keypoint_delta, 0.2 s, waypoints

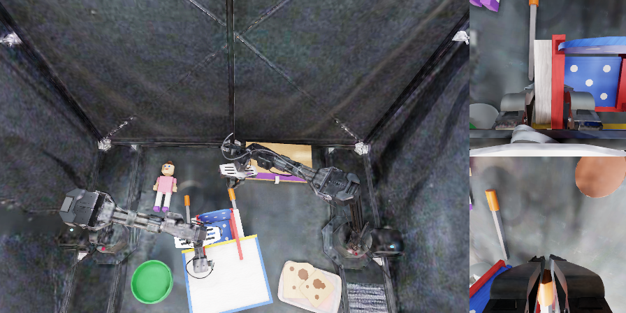R -19 1140 411, -35 88 -30, 90 41 16, 2. L -134 1136 222, -6 99 15, 98 3 21, 28. Camera 1260, 0 90 43, 100 0 0

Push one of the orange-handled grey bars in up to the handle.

R501483488489495500496501502 L500500500472499494528501506
